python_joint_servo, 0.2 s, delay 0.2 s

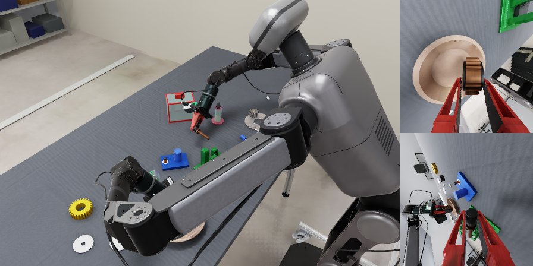R joints 19 145 -87 22 -39 46, 446 -60 97, -3 79 -62, -20 -61 -77, 19. L joints -19 111 -65 -16 66 -7, 286 306 96, -28 -46 -84, -45 -71 54, 34. Camera -140 808 906, 42 -66 -63, -84 -54 0
right.servo_j([0.325, 2.525, -1.518, 0.378, -0.687, 0.809])
right.gripper.move(0.019)
left.servo_j([-0.332, 1.942, -1.134, -0.274, 1.159, -0.114])
left.gripper.move(0.034)

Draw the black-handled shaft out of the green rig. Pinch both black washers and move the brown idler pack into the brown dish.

right.gripper.move(0.000)
left.servo_j([-0.252, 1.998, -1.344, -0.487, 1.173, 0.135])
left.gripper.move(0.000)
